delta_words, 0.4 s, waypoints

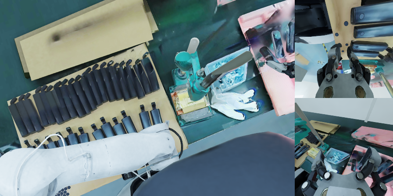R 369 826 337, -69 25 68, 71 1 71, 120. L 30 1020 56, 0 100 1, -36 -1 93, 16. Camera 1056, 0 98 22, 100 0 0

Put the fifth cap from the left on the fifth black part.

L left 2 down 14 away 3 tipaway 0
